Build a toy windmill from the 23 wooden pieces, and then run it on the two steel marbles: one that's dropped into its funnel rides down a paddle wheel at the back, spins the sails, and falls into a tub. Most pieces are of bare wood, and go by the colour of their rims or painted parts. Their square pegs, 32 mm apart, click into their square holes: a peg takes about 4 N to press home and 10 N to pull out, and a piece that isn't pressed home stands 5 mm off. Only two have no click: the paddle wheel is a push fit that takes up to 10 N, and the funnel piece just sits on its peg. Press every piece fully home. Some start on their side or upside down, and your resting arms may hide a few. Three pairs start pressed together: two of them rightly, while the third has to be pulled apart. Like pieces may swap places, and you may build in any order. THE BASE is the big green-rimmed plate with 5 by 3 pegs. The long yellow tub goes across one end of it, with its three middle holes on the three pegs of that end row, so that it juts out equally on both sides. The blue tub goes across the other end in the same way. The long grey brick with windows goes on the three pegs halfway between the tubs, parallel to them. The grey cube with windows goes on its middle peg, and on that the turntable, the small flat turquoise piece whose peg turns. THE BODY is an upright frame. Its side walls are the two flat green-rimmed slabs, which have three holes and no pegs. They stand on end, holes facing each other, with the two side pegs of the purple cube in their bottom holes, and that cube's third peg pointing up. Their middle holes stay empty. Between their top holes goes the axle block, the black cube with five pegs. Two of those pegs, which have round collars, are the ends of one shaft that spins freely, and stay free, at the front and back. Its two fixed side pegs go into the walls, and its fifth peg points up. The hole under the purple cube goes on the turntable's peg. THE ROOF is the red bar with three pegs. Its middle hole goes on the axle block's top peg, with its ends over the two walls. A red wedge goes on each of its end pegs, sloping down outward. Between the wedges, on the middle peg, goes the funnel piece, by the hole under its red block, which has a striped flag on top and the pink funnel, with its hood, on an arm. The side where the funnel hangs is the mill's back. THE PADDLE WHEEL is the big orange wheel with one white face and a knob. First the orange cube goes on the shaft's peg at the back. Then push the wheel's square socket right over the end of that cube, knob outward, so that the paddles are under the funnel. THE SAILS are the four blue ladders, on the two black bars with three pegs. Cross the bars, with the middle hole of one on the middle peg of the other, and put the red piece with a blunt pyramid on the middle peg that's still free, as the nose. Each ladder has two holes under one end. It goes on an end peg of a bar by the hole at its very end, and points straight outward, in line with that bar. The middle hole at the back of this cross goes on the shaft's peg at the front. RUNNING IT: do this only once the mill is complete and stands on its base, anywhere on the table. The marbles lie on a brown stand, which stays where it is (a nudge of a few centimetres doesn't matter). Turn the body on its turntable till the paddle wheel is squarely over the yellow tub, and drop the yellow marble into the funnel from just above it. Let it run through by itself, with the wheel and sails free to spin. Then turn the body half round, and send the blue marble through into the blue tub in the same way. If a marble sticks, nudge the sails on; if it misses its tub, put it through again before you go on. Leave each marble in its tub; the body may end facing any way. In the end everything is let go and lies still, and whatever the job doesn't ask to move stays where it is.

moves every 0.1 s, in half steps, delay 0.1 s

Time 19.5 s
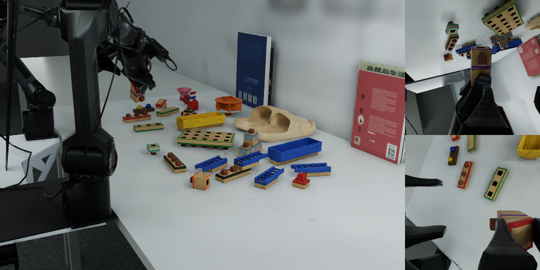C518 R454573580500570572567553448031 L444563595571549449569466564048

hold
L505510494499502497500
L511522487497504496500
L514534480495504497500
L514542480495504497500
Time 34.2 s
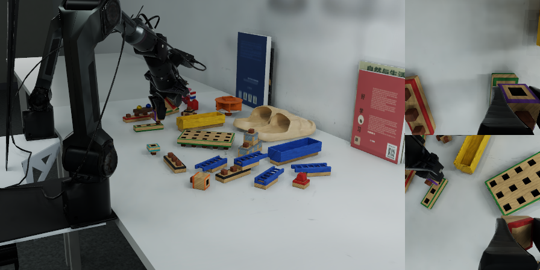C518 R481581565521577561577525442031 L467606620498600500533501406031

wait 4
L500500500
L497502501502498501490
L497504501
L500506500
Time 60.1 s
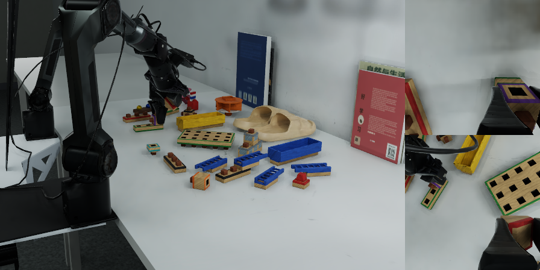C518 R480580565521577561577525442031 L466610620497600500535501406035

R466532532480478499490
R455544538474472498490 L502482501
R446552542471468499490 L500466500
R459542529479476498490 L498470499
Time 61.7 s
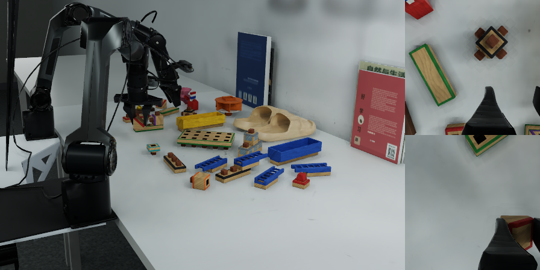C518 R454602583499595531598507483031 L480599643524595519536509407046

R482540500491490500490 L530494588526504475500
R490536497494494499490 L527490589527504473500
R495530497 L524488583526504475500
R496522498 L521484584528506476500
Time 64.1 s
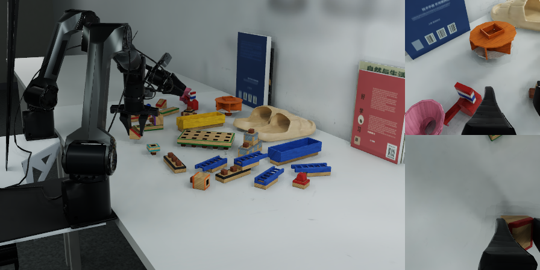C518 R451610583498596526599506488031 L485592667588547497485523404046

L463532448475522510500
L472522462481516506500
L478522467483514507500
L482520469486512506500
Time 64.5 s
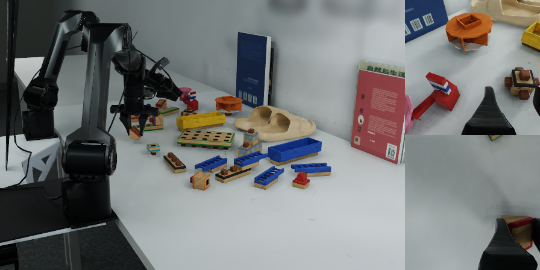C518 R451610583498596526599506488031 L481596660585550484473514405046

L484520470486512506500
L485516472487510505500
L488512479487508503500
L494512481490506502500
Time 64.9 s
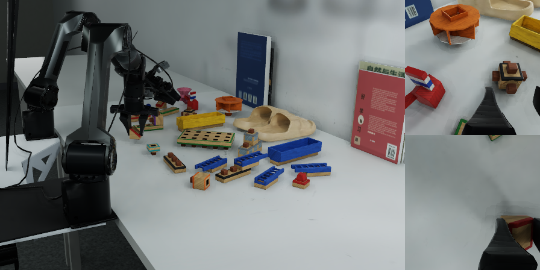C518 R451610583498596526599506488031 L479598657582552478468510406046

L497512483492504503500
L502512483495504502500
L502512483495504502500
L503508486495504502500
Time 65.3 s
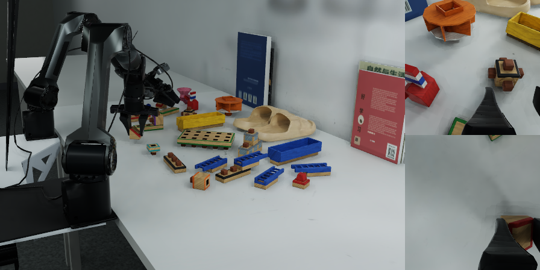C518 R451610583498596526599506488031 L479601656581553475466507406046

L501504489
L500502491
L499500493
L499500493
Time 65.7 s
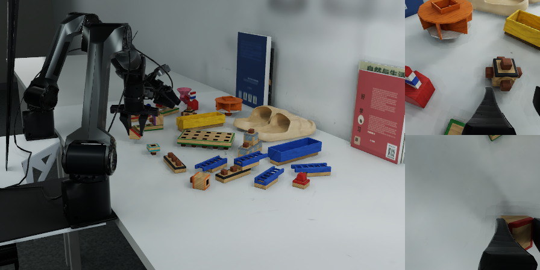C518 R451610583498596526599506488031 L479601655580554474466506406046

L499500493
L501500494
L500500496
L498500495
L500498496
hold
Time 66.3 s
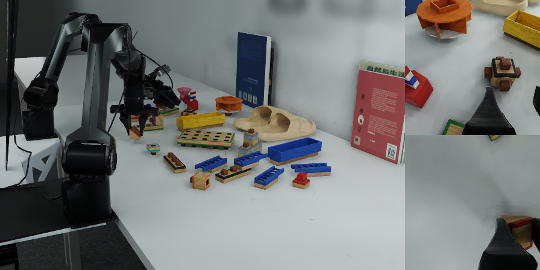C518 R451610583498596526599506488031 L479601654580553473465505406046

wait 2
R500506500
R500512500
R500512500
R501516498
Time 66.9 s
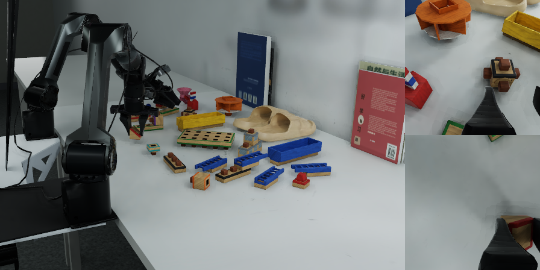C518 R451610583498596527599506488031 L479601654580553473465505406046

R499516497
R501514498
R501512498
R498508499
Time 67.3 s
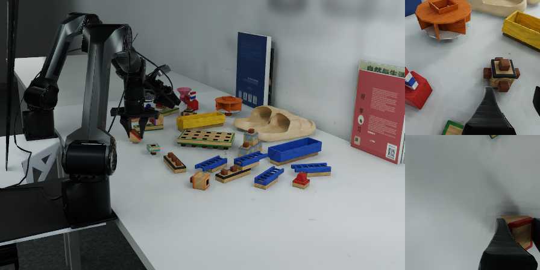C518 R451612583498596527599505487031 L479601654580553473465505406046

R498506499
R499506497
R499506497
R501504498
hold
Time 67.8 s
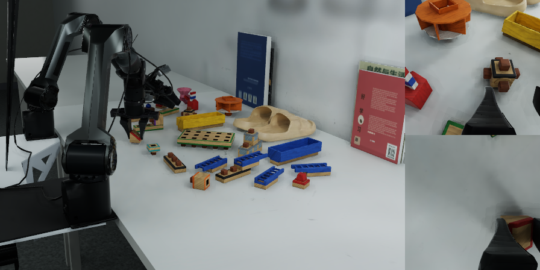C518 R451613583498596526599505487031 L479601654580553473465505406046

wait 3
R500500500500500500514 L517510493
R500500500500500500509 L537518485498498499500
R500500500500500500507 L544524484
L545522495
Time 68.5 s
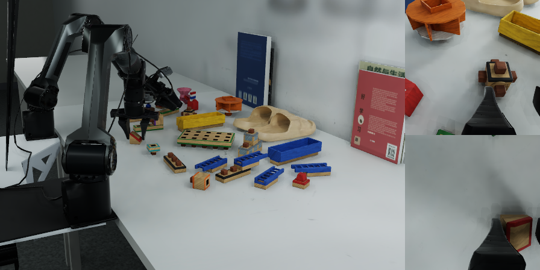C518 R451613583498596526599505488040 L482603651580553471464503407046

R500484496 L538514505505494498500
R500468491 L531510509505496498500
R511448487503502499500 L523506511505496498500
R520430486504504496500 L517506511504496497500
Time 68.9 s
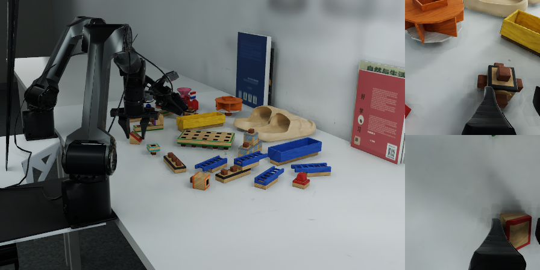C518 R451610582498596527599506488040 L487606649580553471464503407046

R548436497512510488500 L512502512504496497500
R573450505517516484500 L509500513505496498500
R584464510518518482500 L507500512505496498500
R589466515521516479508 L506498514504496500500
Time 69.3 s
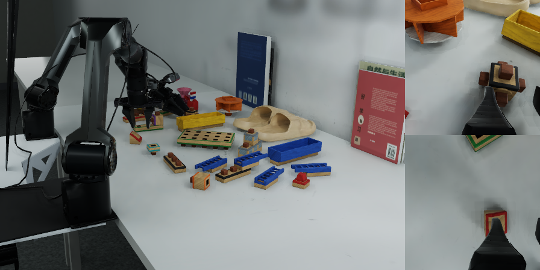C518 R459603583505594533598501483040 L488607649580553471464503407046

R592462516526516479508 L507498512
R586462516526514479505 L505498512
R588458516528514480500 L504500506503498499460
R589454515530512479500 L501500503500498500460
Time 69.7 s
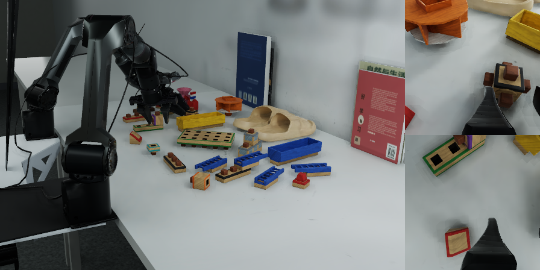C518 R472599585517588543597494475048 L489607650580553473465505406032

R581454513528510480500 L501500503500500500468
R581448513530508479500 L498504499500500500487
R581442511533508478500
R572446509531506482500
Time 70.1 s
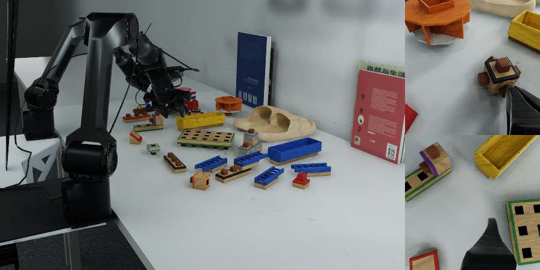C518 R484594587528579555594489469048 L489607650581553473466505406000

R572440509533502483500
R571434506538500481500
R556442503530498484500
R547436501533494487500
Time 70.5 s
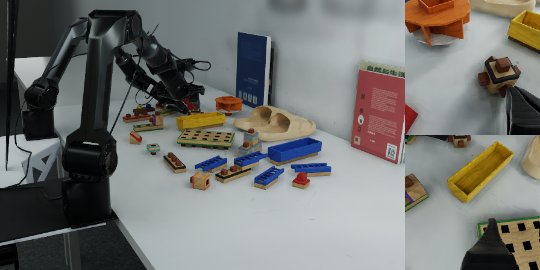C518 R495587588535565567593486465048 L489607650581553474466505406000

R542432496536486486500
R532428489541480489500
R517428484541474494500
R490440475536466500500
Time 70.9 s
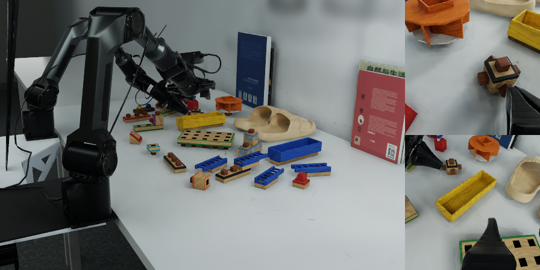C518 R501579587532549581595489470048 L489607650581553473466505406000

R470450470532460502500
R452464461524458510500
R441472453520456514500
R431482446513456520500
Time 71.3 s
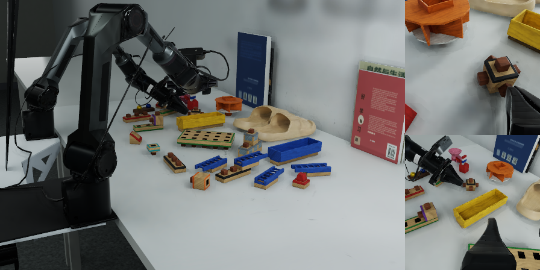C518 R495574582511537592599497490048 L489607650581553473466505406000

R425490443508458520500
R445492457504470515500
R446494456501472516500
R442496449498472517500
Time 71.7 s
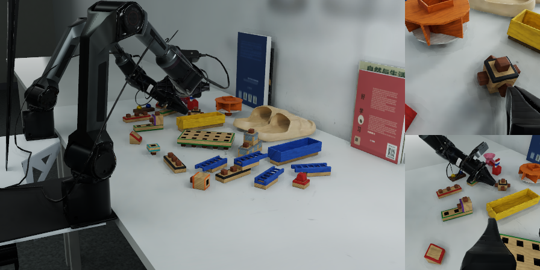C518 R485574575489534594599508509048 L489607650581553473466505406000

R451498456499476515500
R450498457497476516500
R451498458497478516500
R454498457497480516500
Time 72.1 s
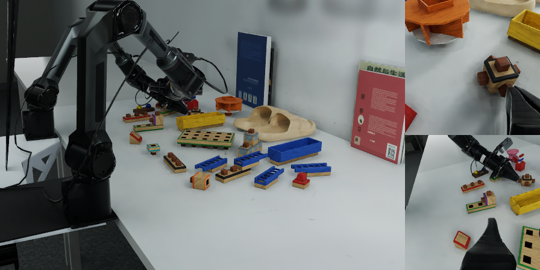C518 R476574568472533590596518523048 L489607650581553473466505406000

R465498467496484512500
R470498474497486510500
R472498480498488508500
R473498482498490508500
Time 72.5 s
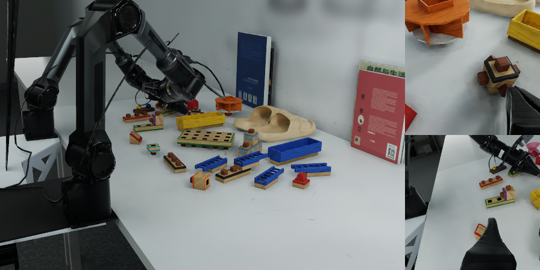C518 R470575564463531587592525530048 L489607650581553473466505406000

R478496485499492506500
R484496488498494504500
R485496495499494502500
R487496500
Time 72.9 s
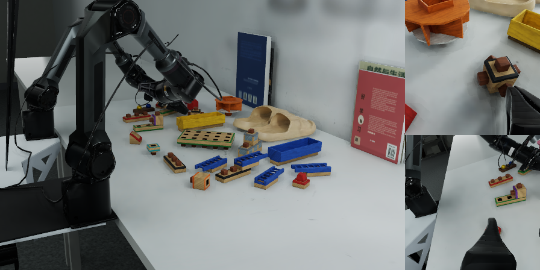C518 R467575563459531586590528533048 L489607650581553473466505406000

R482496505501496503500
R484496505
R489496504
R495496502
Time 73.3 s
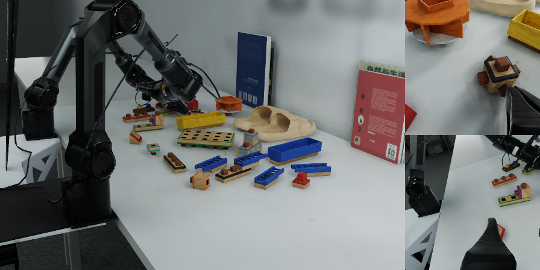C518 R465575563457530585589529535048 L489607650581553473466505406000

R497498501
hold
R497498501
hold
hold
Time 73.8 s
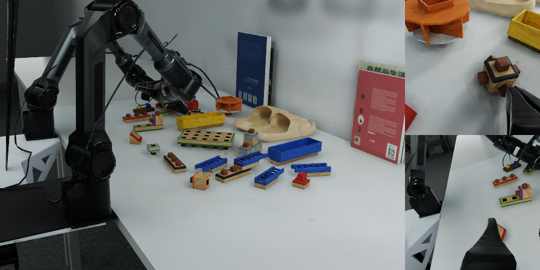C518 R465575564457530585589529535048 L489607650581553473466505406000

hold
hold
R512496508502504496473 L500482500
R524494514504508493473 L500466500
R543492526507516486486 L498448508504494496500
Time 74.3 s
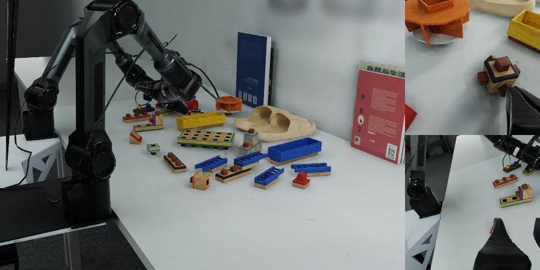C518 R465574564457530585589530534029 L489606650581553474466505406000

R561490535510524480500 L496434513512488490500
R579488539510530476500 L490438524520480487500
R590486540511534474500 L487446536526474484500
R574490532506528478500 L488460534524476487500
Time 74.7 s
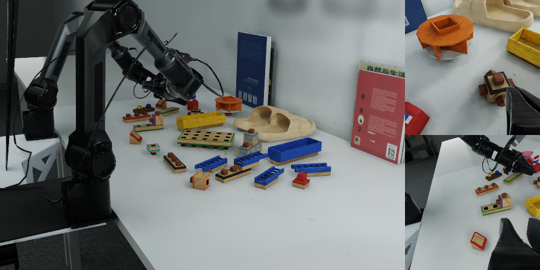C518 R476572569473528592596518522022 L488596652586549483474513404000

R578492527506530478500 L484466541524474492530
R584490528504532478500 L479468548528470494530
R575492524503528479500 L481474542524474496520
R582492520501530480500 L481476548525472499500
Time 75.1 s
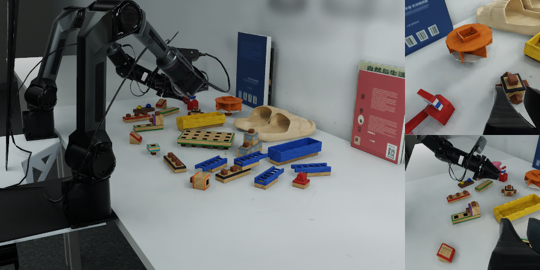C518 R486570573489527596599509509022 L486593657589546499486525404027

R587490518499534479500 L480476555523470503500
R576492513498530481500 L481480547521474503500
R581494508497532483500 L480480550520472505500
R587496505495534482500 L477482551521468508500
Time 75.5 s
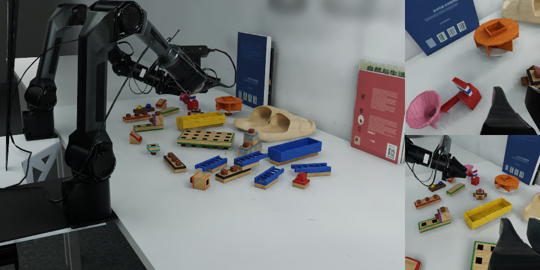C518 R498569575508527596600499492022 L483590665587546518500536407028

R576498504495530484500 L481484542518474509500
R579498499492532485500 L477486542515472514500
R585500495489536486500 L472486544514468518500
R572502495489530490500 L476488535511474514500
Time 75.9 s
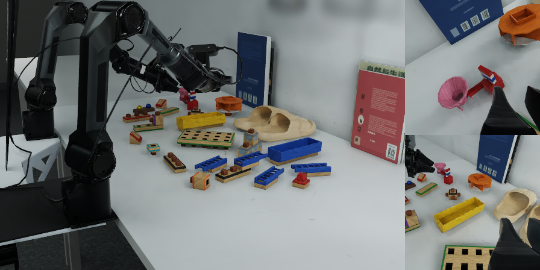C518 R510568574526528592597491475022 L479589673580548535512545412028

R573508487484532492500 L472492531506472519500
R579514481481536493500 L469496527502470523500
R582524474475540497500 L464500514494470530500
R579532467470540501500 L468500502488472534500
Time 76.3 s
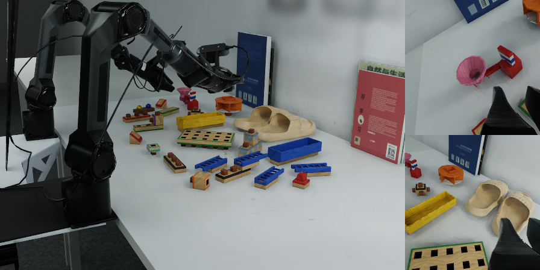C518 R524570571547535581588484456022 L473591678564559550520550416028

R560542465466534510500 L479502479476480531500
R545548464463530515500 L491504460470488530500
R520556469462522523500 L510502438464502527500
R500558473463516529500 L526498426460510523500
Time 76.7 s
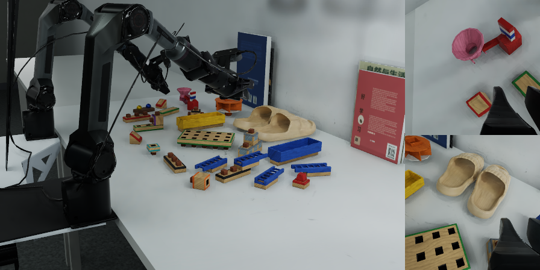C518 R531576565556550566581481445022 L470593675548574547520543412028

R476556481465504534500 L546490425462518515500
R460552491470494539500 L559490426462522510500
R462536499480492528500 L549496446471520508500
R454528507485488526500 L552494450475522506500
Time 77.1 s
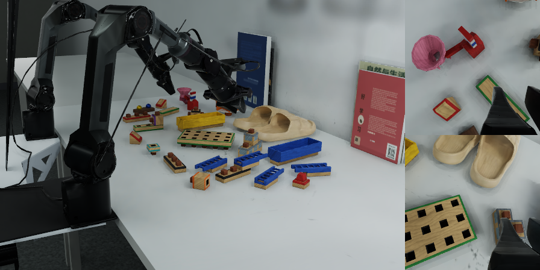C518 R526586561545572552583488445022 L478592663545586524509522403028

R447524512487484527500 L559490449474526503500
R452518512488484525500 L554490453478524500500
R440514517490478529500 L552496454480524499500
R429510521493474532500 L553502457483522498500
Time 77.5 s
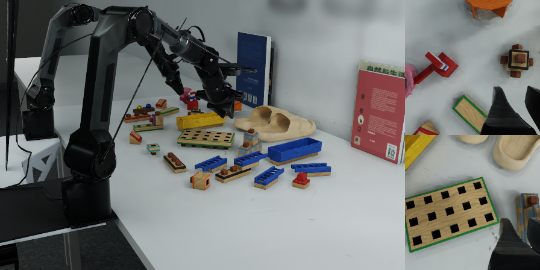C518 R517590563530581551588498452022 L486592656547588508498510401028

R445506517495478524500 L538502468489516499500
R438500521497476523500 L527508477494510499500
R430494524501472525500 L520514486497506501500
R443494521501476521500 L518510491
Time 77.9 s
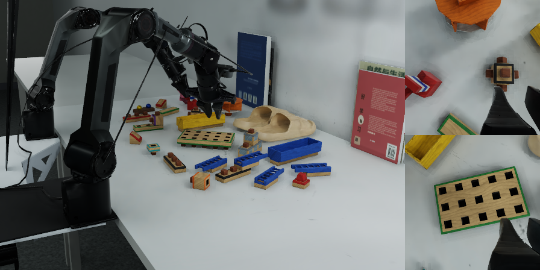C518 R507590566511584552592511463022 L491594652547588500492505400028

R438486523505474522500 L514504494
R431482526506470523500 L511496496
R443484521506474519500 L508492497
R438478523508472520500 L507492499
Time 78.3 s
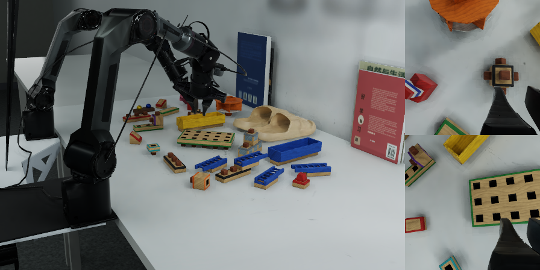C518 R498588569495583555594523474022 L491596652546589500491504400028

R432472525512468521500 L507492499
R443474521509472518500 L505494498
R443472521512472517500 L502498496
R446472520513474515500
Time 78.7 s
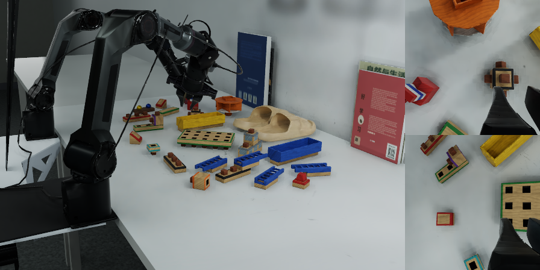C518 R487584574478578559593535490022 L493595652547588500491505401028

R446472518513474515500
R461478512508480511500
R466482510507482508500
R471484510507484508500
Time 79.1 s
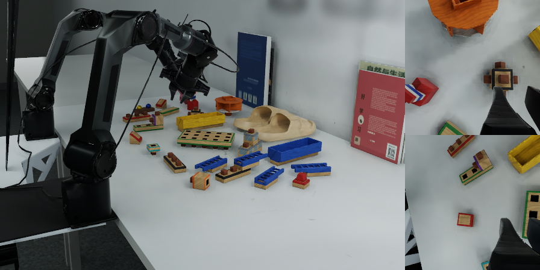C518 R481581576468573561591541500022 L493595652547588500491505401028

R472486511508484506500
R475488510508486506500
R479490507506488505500
R482494509503490504500
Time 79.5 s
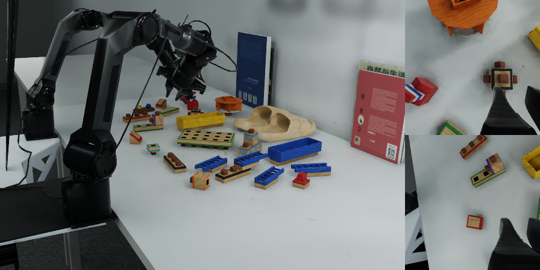C518 R477579578462569562590544507022 L492595651547588500491505401028

R484500510504492502500
R483504512502492501500
R486504511502494501500
R492504507
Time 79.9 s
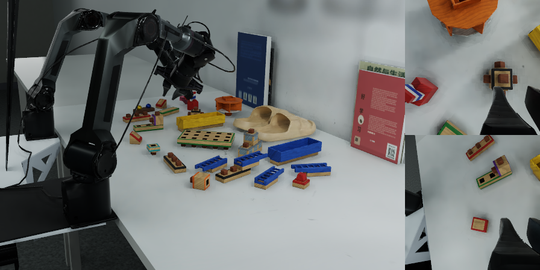C518 R475580580459568561589545510022 L492595651547588500491505401028

R498500504
hold
hold
L510516498
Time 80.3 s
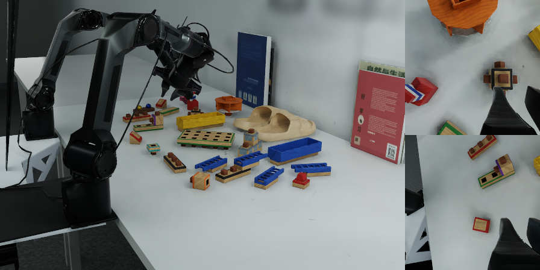C518 R474580580459568561589545510022 L492595651547588500491505401028

L517528497
L521532497498500499500
L524526501
L525518503
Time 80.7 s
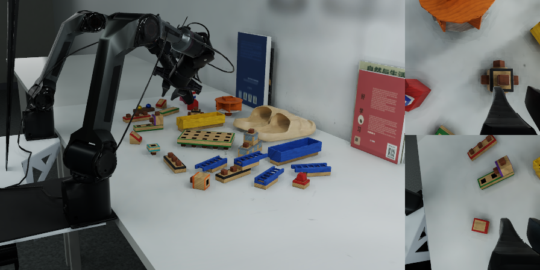C518 R475580581459568561589544511022 L494601650545589498490503401028

L522512504503498495500
L520508505
L520506505
L520506505
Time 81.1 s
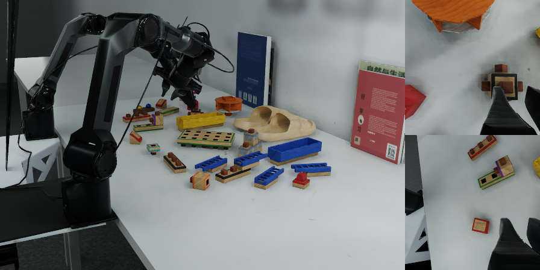C518 R474580581459568561589545511022 L495603650545589498490503401028

L517504506
L515502505
L515502505
L513498504
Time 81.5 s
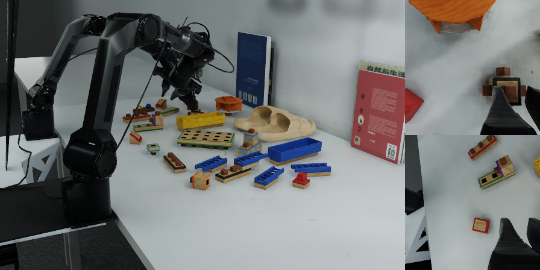C518 R474580580458567561589545511022 L497605650545589498490503401028

L513496506
L511494505
L511494505
L511494505502498496471
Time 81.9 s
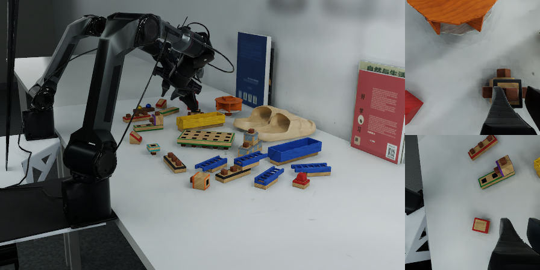C518 R474580580458567561589545511022 L497605650545589498490503401028

L509494504502498496471
L507494504502498496485
L505496503502500496487
L504498502501500498487
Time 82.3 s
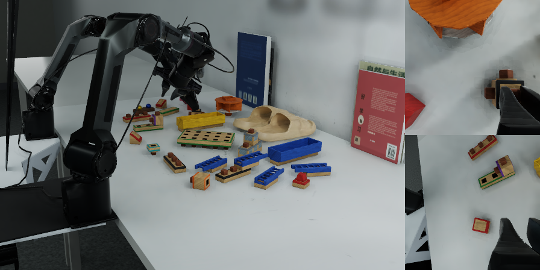C518 R474580580458567561589545511022 L498605650547588499490504401013

L500498500500500500487
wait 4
L498488499503502499490
L498474499
L495472497513508497490
L491468496521512497490
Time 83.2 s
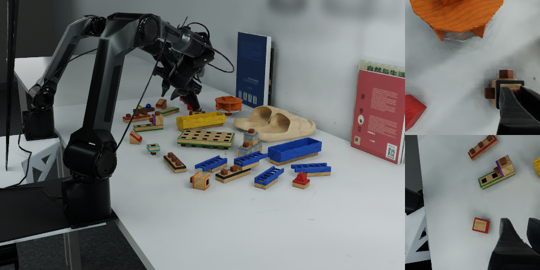C518 R474580580458567561589545511022 L498603650548588500490505401013

L486470493533518496490
L484476492540522495490
L482476491544524493490
L482474491544526493490
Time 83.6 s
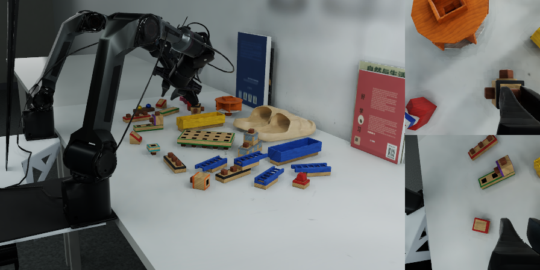C518 R474580580458567561589545511022 L497599648550586510479523405013

L482472491545526491490
L483472489546528492490
L482472487546528492490
L483470485544528493490
